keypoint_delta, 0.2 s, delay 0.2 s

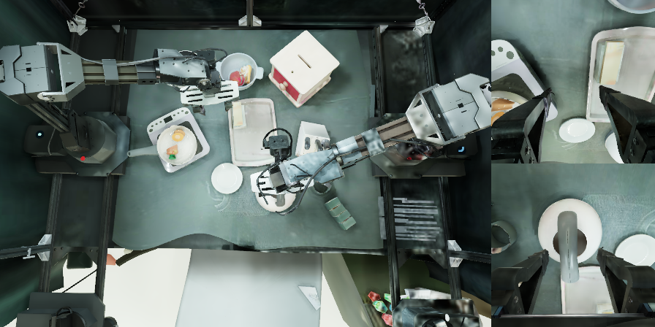R 83 832 86, -1 100 -1, -100 -1 -9, 60. L -92 841 318, 2 100 1, 99 -3 13, 54. Camera 946, -1 98 18, 100 1 0

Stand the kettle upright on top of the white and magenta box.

R499500500442500496560502506 L500500500504500501495500500
